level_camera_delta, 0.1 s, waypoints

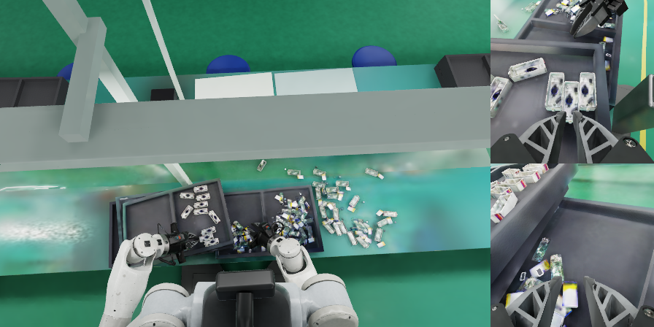R 24 1227 195, -58 64 51, 78 23 59, 26. L -194 1152 137, 61 77 19, 30 0 -95, 8. Camera 1315, 0 93 37, 100 0 0

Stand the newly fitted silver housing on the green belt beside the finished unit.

R497513498500500500501 L500500500500500499524
